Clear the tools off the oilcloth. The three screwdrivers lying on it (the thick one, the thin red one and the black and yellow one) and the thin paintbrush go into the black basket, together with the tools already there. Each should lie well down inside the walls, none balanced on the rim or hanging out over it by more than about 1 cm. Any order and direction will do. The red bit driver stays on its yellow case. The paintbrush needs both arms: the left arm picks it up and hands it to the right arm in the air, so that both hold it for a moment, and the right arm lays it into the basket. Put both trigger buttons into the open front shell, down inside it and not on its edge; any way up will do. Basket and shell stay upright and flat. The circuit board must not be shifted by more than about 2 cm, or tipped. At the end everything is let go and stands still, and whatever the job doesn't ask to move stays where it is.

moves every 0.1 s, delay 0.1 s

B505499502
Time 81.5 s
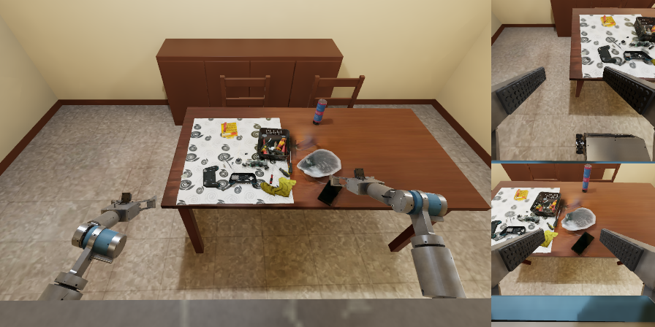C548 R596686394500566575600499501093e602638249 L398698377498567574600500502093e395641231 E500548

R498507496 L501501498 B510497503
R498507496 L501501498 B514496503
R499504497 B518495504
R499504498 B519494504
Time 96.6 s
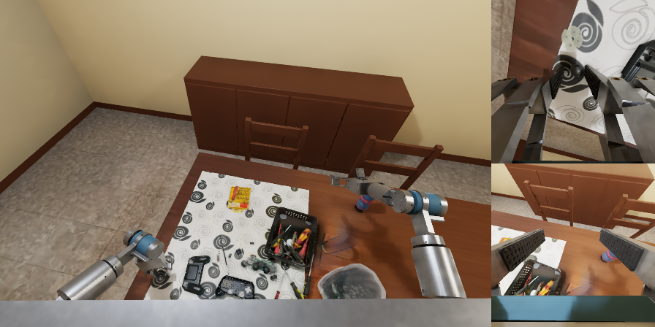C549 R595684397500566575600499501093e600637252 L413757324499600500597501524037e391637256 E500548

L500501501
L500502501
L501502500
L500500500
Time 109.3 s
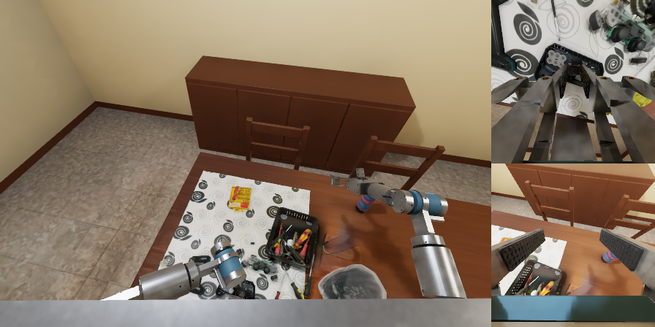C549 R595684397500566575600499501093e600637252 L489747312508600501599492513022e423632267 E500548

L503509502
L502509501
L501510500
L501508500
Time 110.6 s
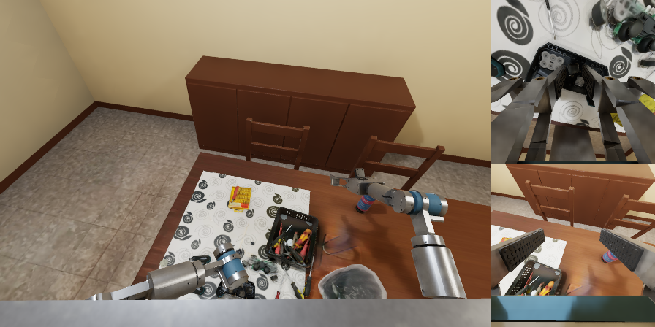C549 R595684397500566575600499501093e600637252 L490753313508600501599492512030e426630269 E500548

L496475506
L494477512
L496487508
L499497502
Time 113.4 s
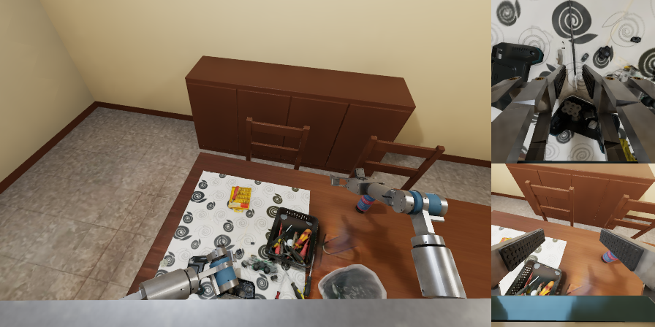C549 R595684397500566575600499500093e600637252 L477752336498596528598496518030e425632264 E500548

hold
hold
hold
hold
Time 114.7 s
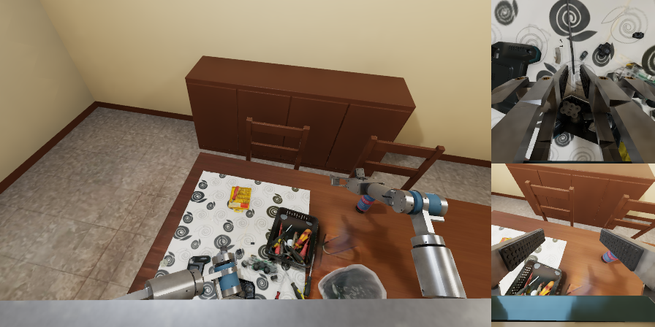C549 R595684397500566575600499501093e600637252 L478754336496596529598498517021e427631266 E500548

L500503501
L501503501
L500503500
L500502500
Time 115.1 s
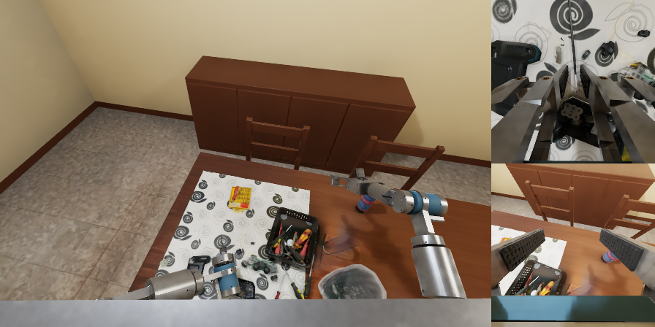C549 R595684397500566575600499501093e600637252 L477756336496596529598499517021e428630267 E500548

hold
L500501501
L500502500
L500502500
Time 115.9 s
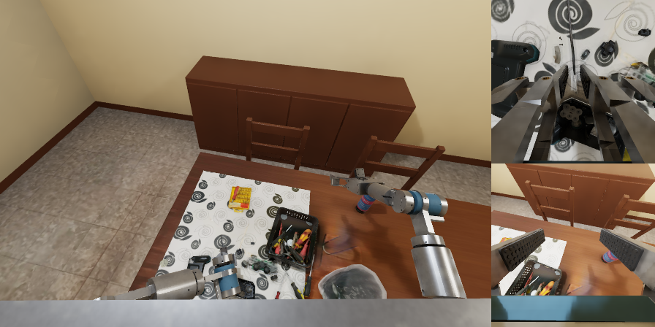C549 R595684397500566575600499501093e600637252 L478756336496596529599499517021e428630268 E500548

hold
hold
L500501500
L500501500500500501479
L501500500500500500479
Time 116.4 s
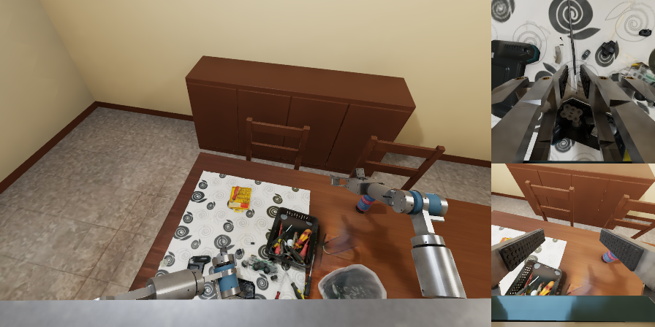C549 R595684397500566575600499501093e600637252 L477756336495596529599500517016e428630268 E500548

L500500500500500500500 B500500500
L500500500500500500511
L507498500500500498511
L501498499500500499510
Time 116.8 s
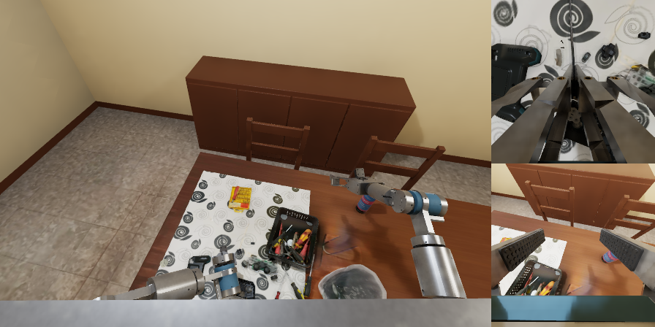C549 R595684397500566575600499501093e600637252 L478756337496595530599499517004e428630268 E500548

L500499499
hold
hold
hold
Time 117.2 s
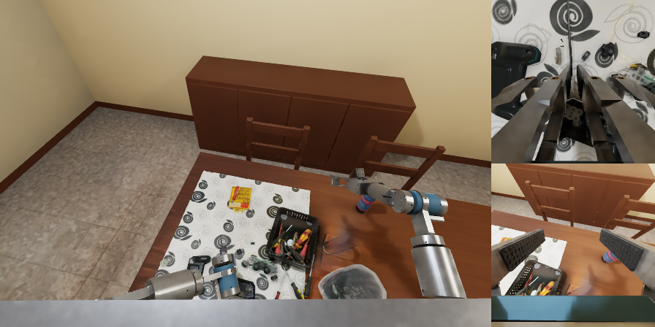C549 R595684397500566575600499501093e600637252 L477756336496595530599499517009e428630267 E500548

L499499500500500501509
L498499499499500501509
L498498500499499501505
L497498500
L499498500
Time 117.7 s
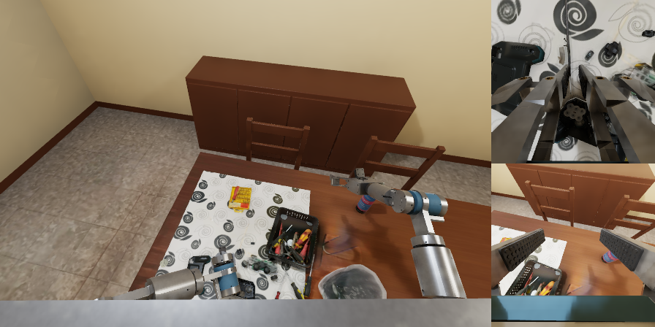C549 R595684397500566575600499501093e600637252 L476755336494596529598501518016e428630267 E500548

L499501500
L500503500
L501502500
hold
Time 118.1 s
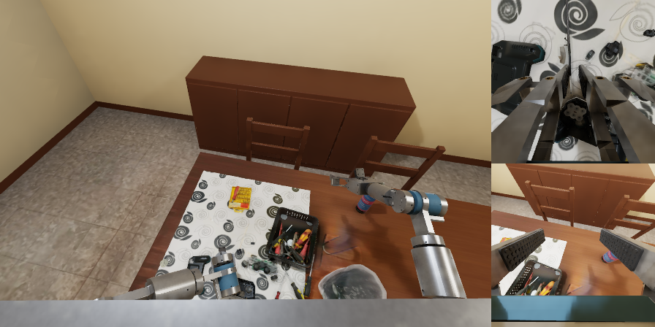C549 R595684397500566575600499501093e600637252 L476756336494596529598501518016e428630267 E500548

L500501500
L500502500
L501502500
L500500500
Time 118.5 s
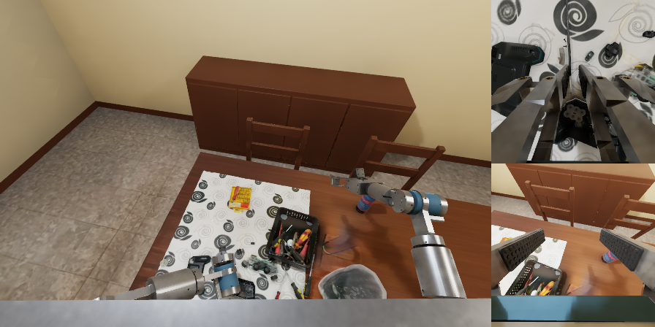C549 R595684397500566575600499501093e600637252 L476756336494596529598501518017e428630268 E500548

L500500500
hold
hold
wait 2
L500500500500500500483
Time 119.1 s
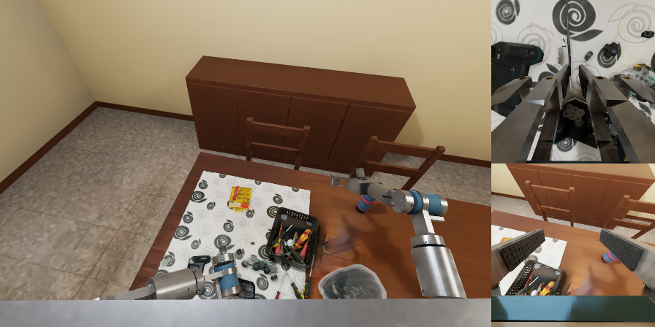C549 R595684397500566575600499501093e600637252 L476756336495596529598500518017e428630268 E500548

L500500500500500500483
L500501500500500500493
hold
hold
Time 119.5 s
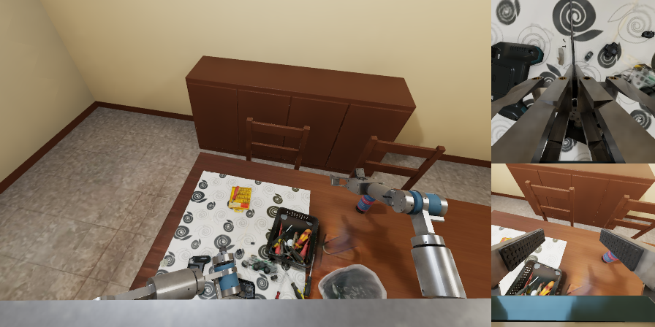C549 R595684397500566575600499501093e600637252 L476756336494596529598500518000e428630268 E500548

hold
L500482500
L501464500
L503461495
L507463492
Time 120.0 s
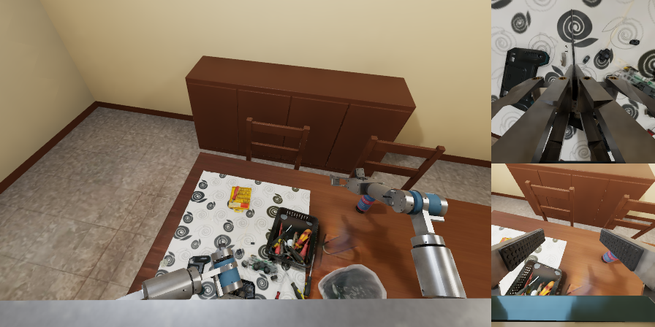C549 R595684397500566575600499501093e600637252 L476746336494596529598500518000e425632264 E500548

L512463490
L515464488
L509480492
L502496498
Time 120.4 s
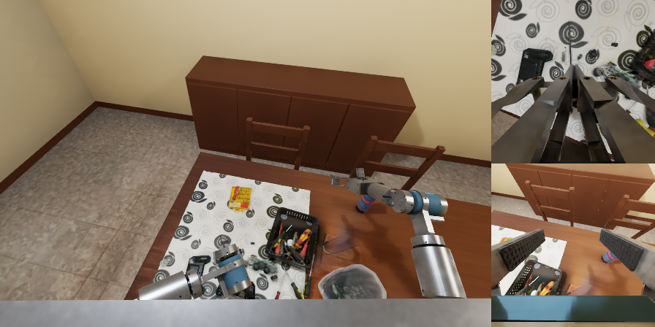C549 R595684397500566575600499501093e600637252 L481732332494596529598501519000e424634260 E500548

hold
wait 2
L500506502500501500500e500499503
L497523507499503500500e499497509
L493539511499504500500e499495516
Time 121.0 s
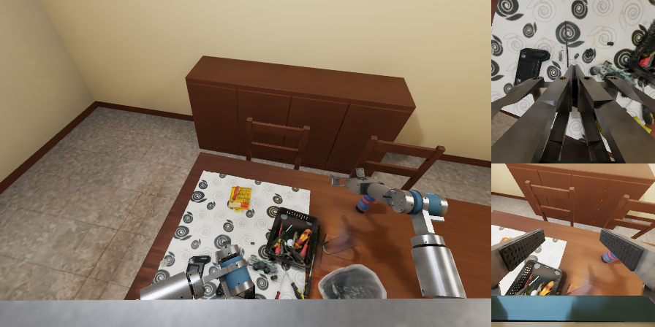C549 R595684397500566575600499501093e600637252 L482734332495596528599500517000e424634261 E500548

L488544512499504499500e498493519
L485539511498503499500e498494517
L488526507e500495512
L496508503e500498505
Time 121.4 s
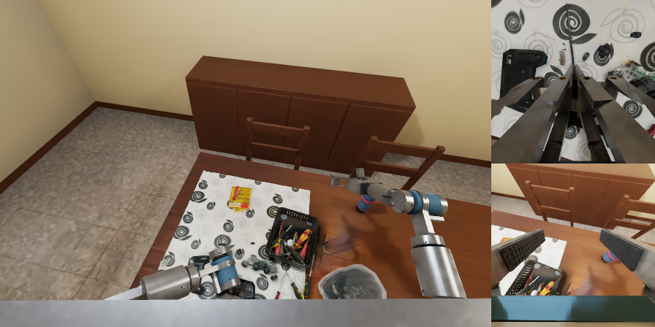C549 R595684397500566575600499501093e600637252 L475751336496596526599501512000e424632267 E500548

hold
hold
hold
hold
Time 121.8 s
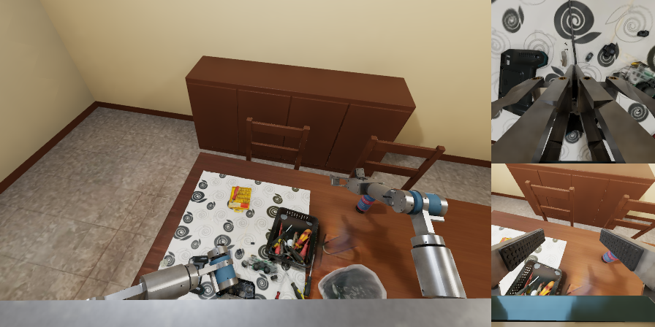C549 R595684397500566575600499501093e600637252 L475752336496597526599500512000e424631268 E500548

L501502500500500500516
L502503501500500500516
L502503501500500500513
L502502500
L501502500
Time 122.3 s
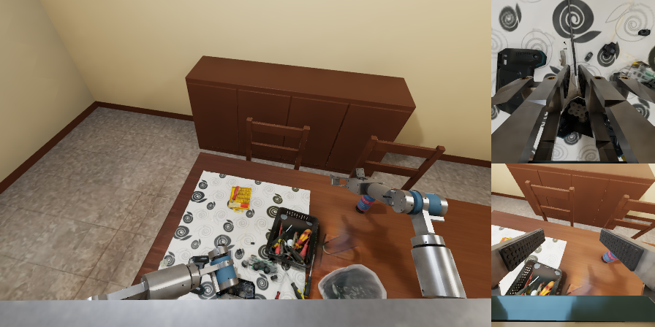C549 R595684397500566575600499501093e600637252 L475753336497597526599500512014e425630269 E500548

L502503501
L502503501
hold
L501502500
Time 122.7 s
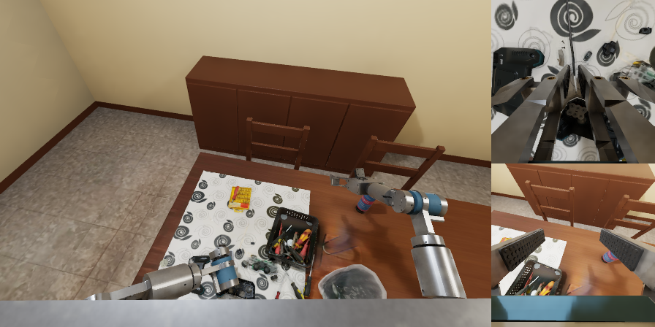C549 R595684397500566575600499501093e600637252 L476755336497597526599500512014e426630269 E500548

L500503500
L500502500
L500502500
L500503500
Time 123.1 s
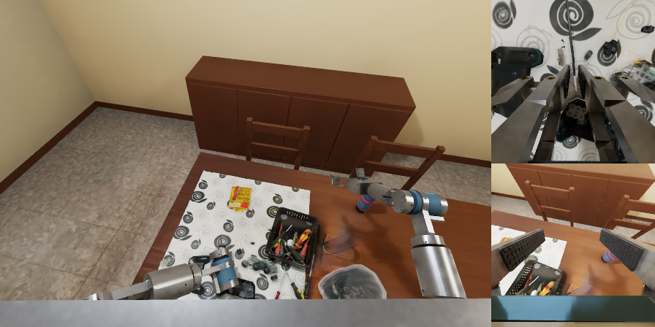C549 R595684397500566575600499501093e600637252 L476756336497597526599500512014e426629270 E500548

L500502500
L501501501
L500502501
L501502500
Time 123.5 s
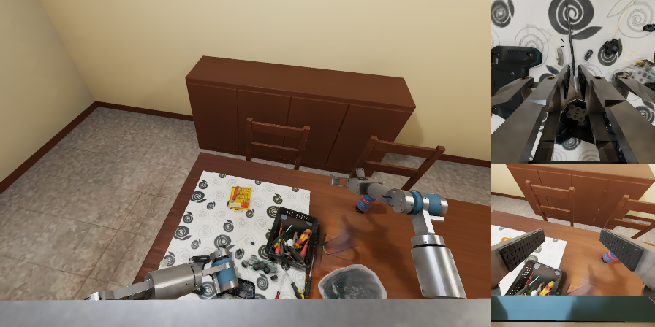C549 R595684397500566575600499501093e600637252 L476756336496597526599500512014e427629270 E500548

L500500500
L500500500
hold
L500499499
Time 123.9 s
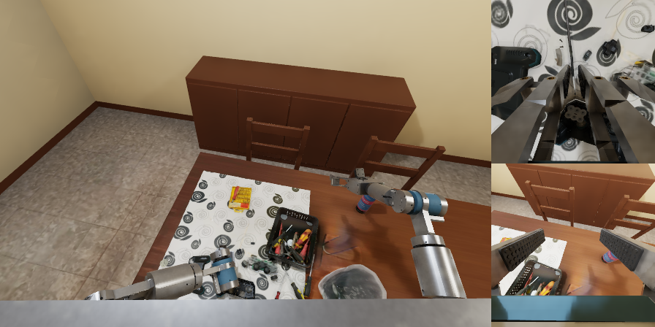C549 R595684397500566575600499501093e600637252 L477756337497596526599500512014e427629270 E500548

hold
L500500500500500501495
L500500500500500501495
hold
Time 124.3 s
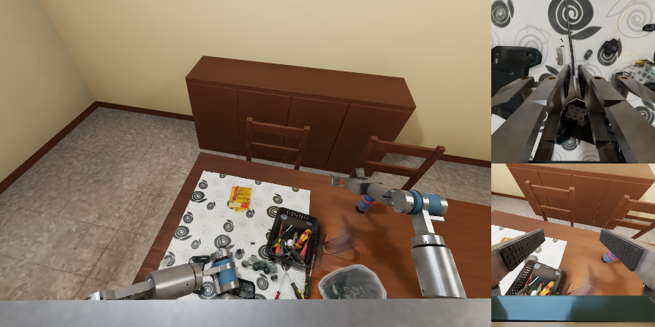C549 R595684397500566575600499501093e600637252 L476756336496596526599501512012e428629270 E500548

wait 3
L500501500
hold
L500501500500500500490
L501500500500500499490
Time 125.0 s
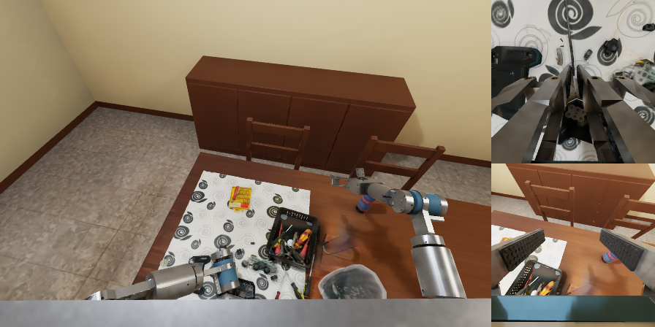C549 R595684397500566575600499501093e600637252 L477756336496596526599501512007e428629270 E500548

hold
hold
hold
hold
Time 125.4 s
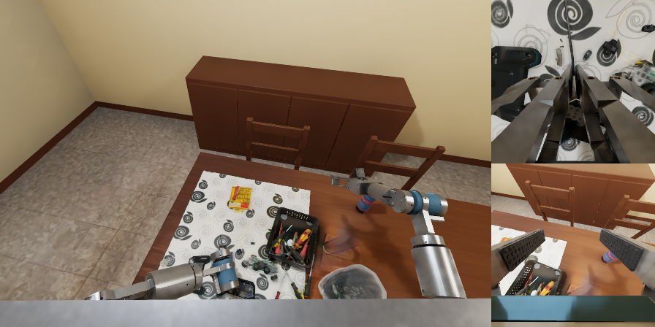C549 R595684397500566575600499501093e600637252 L477756336497596526599500512004e427629270 E500548

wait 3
L500482500500500500506
L500463500
L503461496
L507462492
L512463489
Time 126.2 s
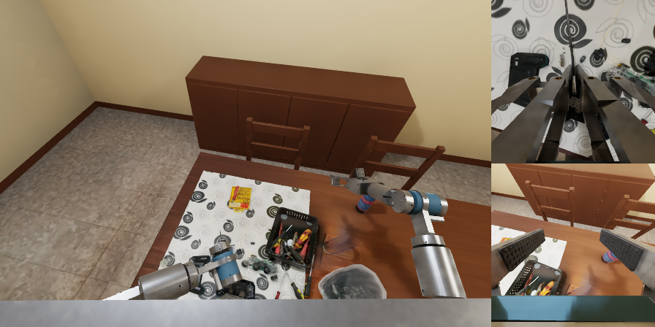C549 R595684397500566575600499501093e600637252 L478742336497596526599500512004e422632266 E500548

L515465487
L509481492
L502496498
hold
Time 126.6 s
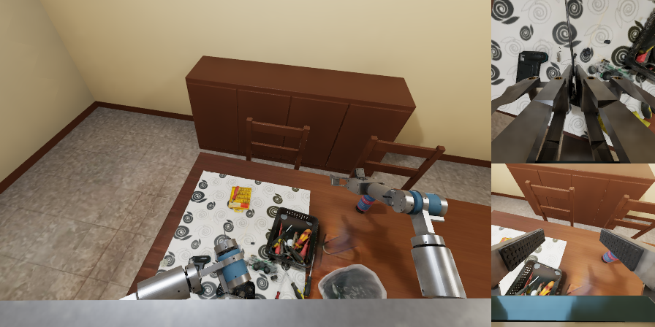C549 R595684397500566575600499501093e600637252 L483731332497596526599500512004e422634263 E500548

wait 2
L502503497499501499500e498501499
L506511488496504494500e490504496
L512518479494507488500e478508490
L516519473493509483500e470510486
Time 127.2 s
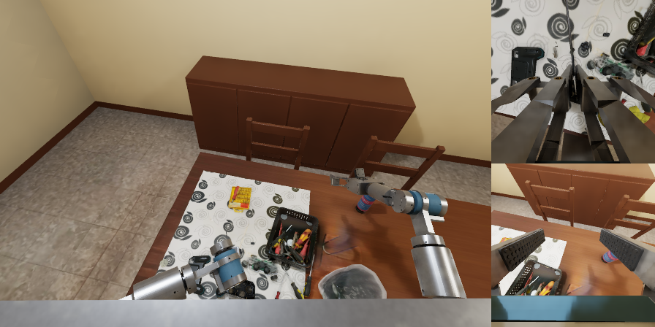C549 R595684397500566575600499501093e600637252 L484734328504597522600494507004e419635261 E500548

L519514472494510480500e463510483
L519504477497508477500e459508481
L516491485500507476500e456506478
L510481495504505477500e457503478
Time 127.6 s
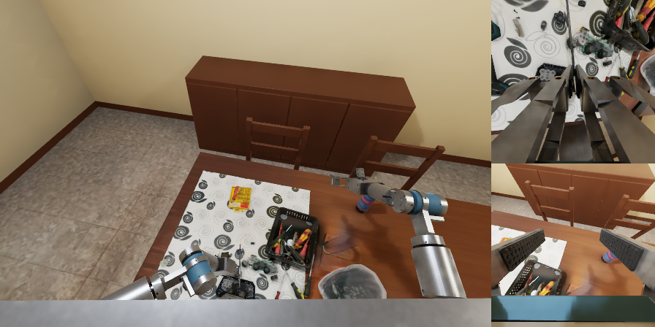C549 R595684397500566575600499501093e600637252 L493737318537592514593463494004e403638254 E500548

L504474504506502479500e460500480
L499472508507500483500e466498483
L497476509506499488500e474497487
L497485505504499493500e485498493
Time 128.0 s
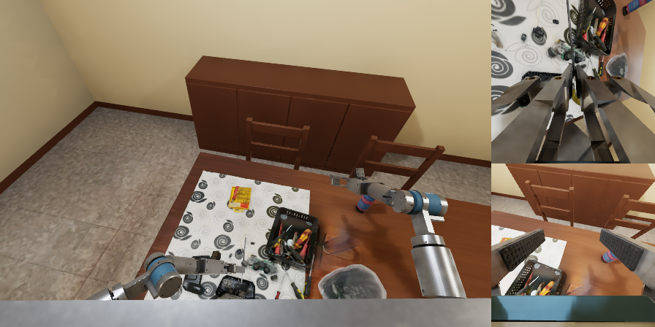C549 R595684397500566575600499501093e600637252 L495726320562576520578439485004e388639246 E500548

L498494502e494499497
hold
hold
hold
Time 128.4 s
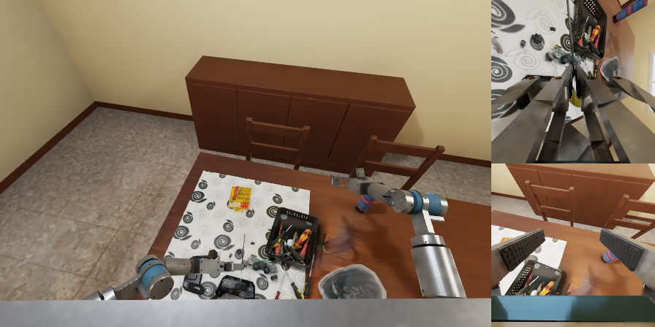C549 R595684397500566575600499501093e599637251 L494724321565572522576436484004e385638244 E500548

hold
R476515489498498504500e494502493
R416552459493494515500e479507474
R352582417486492528500e462509453
R402552440490495519500e474505468
R393543425488497522500e471501463
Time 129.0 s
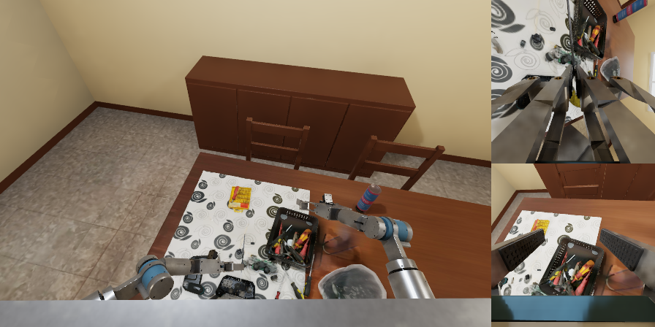C549 R557707376477573565597524507093e590639240 L494724321565572522576436484004e384638244 E500548

R418529444491499517500e478500472
R401528421487499520500e472496463
R380519405484502527500e465492454
R408513420486501520500e473491464
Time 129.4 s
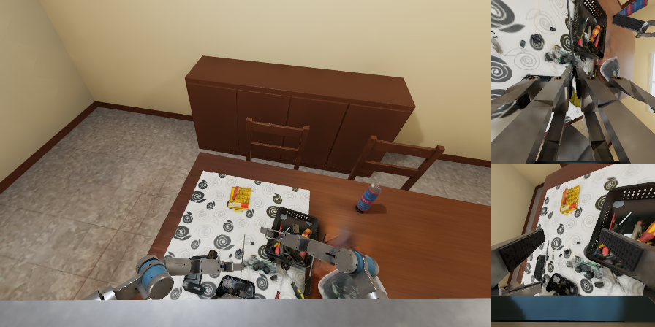C549 R514719345453571552584554501093e580639227 L494724321565572522576436484004e384638244 E500548

R466504469495501507500e489496485
R494500495
hold
hold
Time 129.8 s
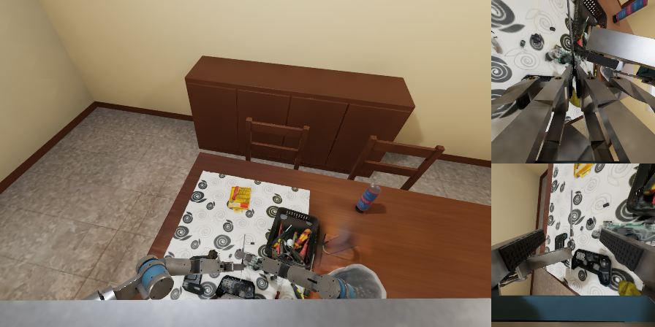C549 R498722330445570546577564496093e574637218 L494724321565572522576436484004e384638244 E500548

hold
R499501502500500501495
R498502503500500501495
R498502504500500500492
R498501504500500500492
R498501503500500500492
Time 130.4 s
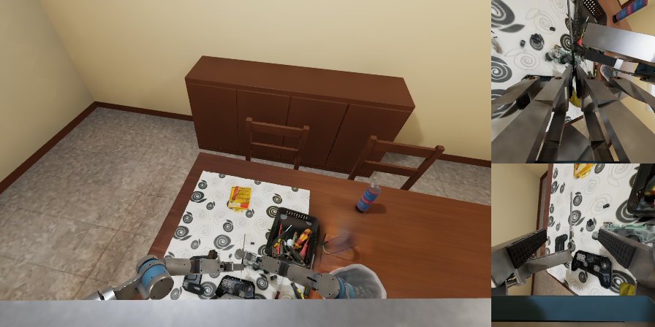C549 R498722332444569546576565495086e574637219 L494724321565572522576436484004e384638244 E500548

R498501503500500500492
R498501503500500500492
R499501503500500500492e505502506
R498502502500500500492e506502506
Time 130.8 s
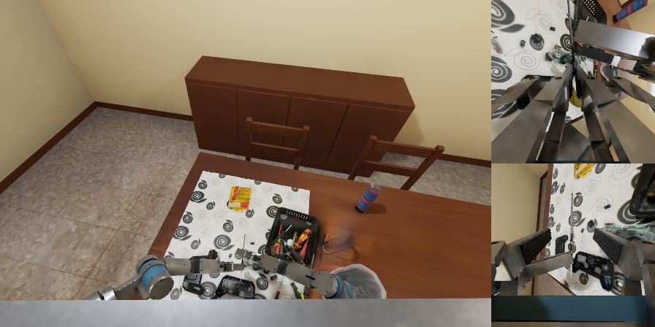C549 R497723333444569546576565495074e574637221 L494724321565572522576436484004e384638244 E500548

R498503502500499500492
R498502502500500500492
R499502502500500500492
R499503502500500500492
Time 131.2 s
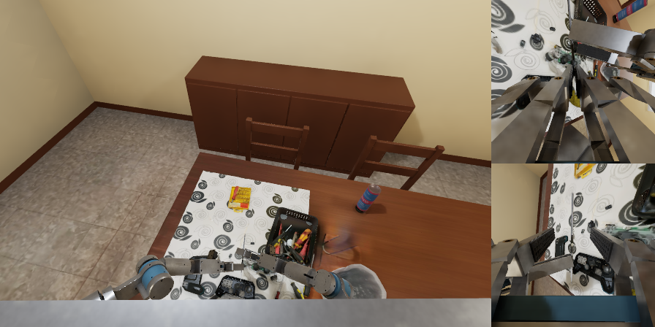C549 R496724334444569546576565495063e575638223 L494724321565572522576436484004e384638244 E500548

R498503502500500500492
R499502500500500500492
R499500500500500500492
R499500500500500500492
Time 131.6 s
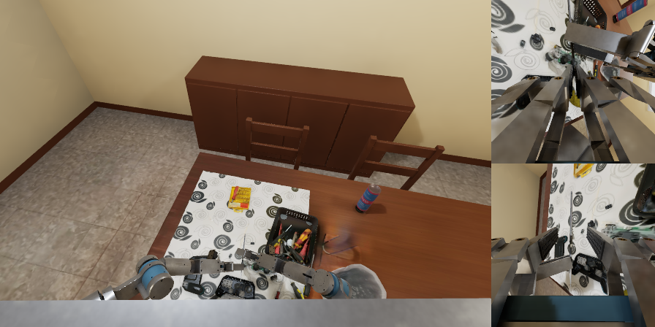C549 R496725334444569546576565495052e575638224 L494724321565572522576436484004e384638244 E500548

R500500500500500500492
R500500500500500500492
R500500500500500500492
R500500500500500500492
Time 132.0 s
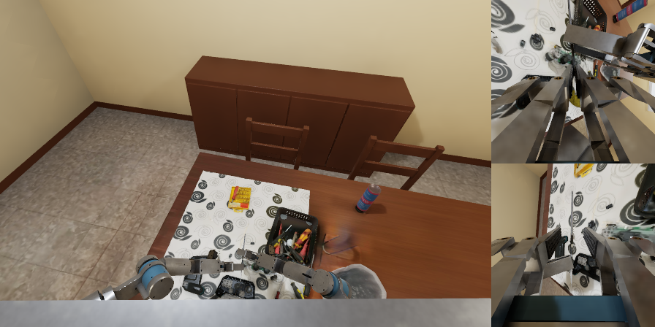C549 R495725334444569546576565495040e574638224 L494724321565572522576436484004e384638244 E500548

R500500500500500500492
R500500500500500500492
R500500500500500500492
R500500500500500500492
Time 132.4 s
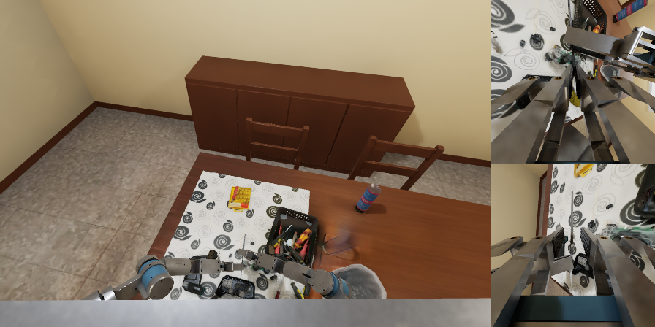C549 R495725334444569546576565495029e574638224 L494724321565572522576436484004e384638244 E500548

R500500500500500500492
R500500500500500500492
R500500500501500500492
R500500500500500500492
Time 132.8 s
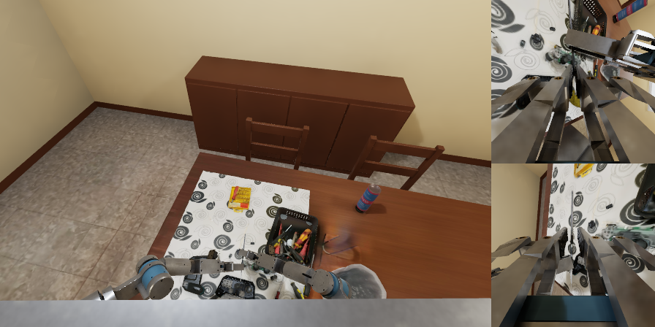C549 R495725335444569546576565495017e574638224 L494724321565572522576436484004e384638244 E500548

R500500500500500500493
R500500500500499500494
R500500500500500500495
R500500501500500500495
